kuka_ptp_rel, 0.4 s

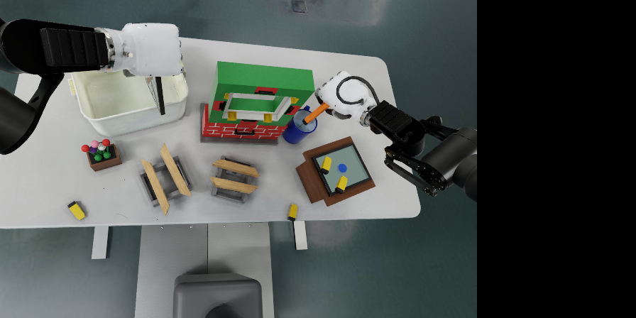R joints 104 -18 -57 66 -65 -15 0, 558 -180 142, 3 8 -100, 72 69 8, 18, tips -63 126 174, -72 166 192, -67 123 143, -86 121 132, -107 126 124. L joints -96 43 10 -58 120 16 -44, 525 232 259, 23 6 -97, 27 -96 1, 9, tips 31 120 190, 33 167 199, 40 128 150, 61 130 141, 82 136 135. Camera 195 170 748, 31 -19 -93, 0 -98 20

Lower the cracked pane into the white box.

R: GRIP(0.0)
L: PTP_REL {A1 -5.09, A2 -16.15, A3 23.56, A4 20.00, A5 -11.02, A6 12.80, A7 -0.10}
L: GRIP(0.0)
